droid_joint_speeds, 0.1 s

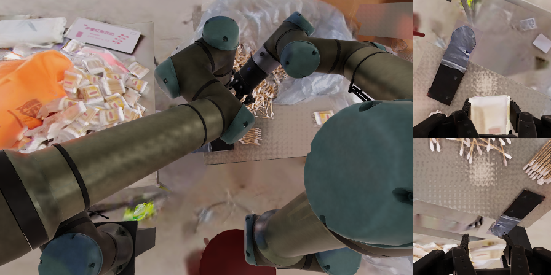R joints 82 -78 112 -100 -57 -130, 444 -82 120, -28 58 -76, -90 -43 0, 47. L joints 37 -77 107 -120 -91 13, 428 -45 118, -1 0 -100, 90 43 0, 51. Camera 79 5 762, 35 -3 -94, -4 -100 2

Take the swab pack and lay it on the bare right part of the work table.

[0.00, 0.00, 0.00, 0.00, 0.02, -0.01, 0.92, 0.00, 0.00, -0.02, 0.04, 0.01, -0.02, 0.25]
